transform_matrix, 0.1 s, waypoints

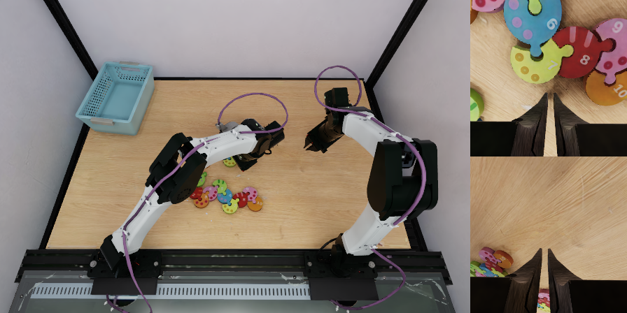R 371 -254 77, 35 5 -93, -73 -61 -31, 6. L 330 -25 17, 37 31 -88, 64 -77 0, 6. Camera -119 -3 849, 50 0 -86, 0 -100 0
right matrix: 0.584 -0.731 0.354 0.371 -0.792 -0.609 0.048 -0.254 0.180 -0.308 -0.934 0.077; gripper: 0.006
left matrix: 0.673 0.641 0.369 0.330 0.563 -0.768 0.306 -0.025 0.479 0.002 -0.878 0.017; gripper: 0.006

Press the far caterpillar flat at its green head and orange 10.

right matrix: 0.585 -0.733 0.348 0.372 -0.791 -0.610 0.046 -0.254 0.178 -0.303 -0.936 0.078; gripper: 0.005
left matrix: 0.675 0.640 0.367 0.335 0.567 -0.769 0.296 -0.017 0.472 0.008 -0.882 0.020; gripper: 0.007
